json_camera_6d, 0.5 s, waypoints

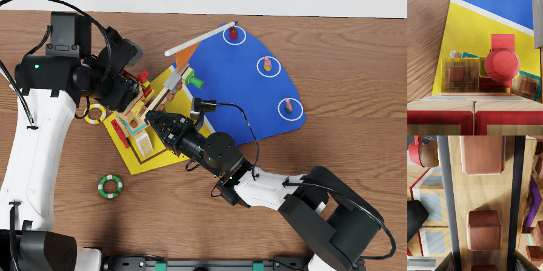R -112 -38 758, -83 -54 17, 0 30 95, 31. L -168 -105 726, 27 -8 96, 82 55 -18, 63. Camera 893, 3 -36 -93
{"right": {"position": [-0.112, -0.038, 0.758], "rotation": [0.563, -0.790, 0.244, 0.003, 0.297, 0.955], "gripper": 0.031}, "left": {"position": [-0.168, -0.105, 0.726], "rotation": [0.512, -0.831, -0.215, 0.815, 0.550, -0.182], "gripper": 0.063}}

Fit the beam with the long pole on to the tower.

{"right": {"position": [-0.115, -0.039, 0.759], "rotation": [0.562, -0.789, 0.247, -0.005, 0.296, 0.955], "gripper": 0.000}, "left": {"position": [-0.172, -0.093, 0.741], "rotation": [0.519, -0.844, -0.134, 0.820, 0.537, -0.198], "gripper": 0.023}}
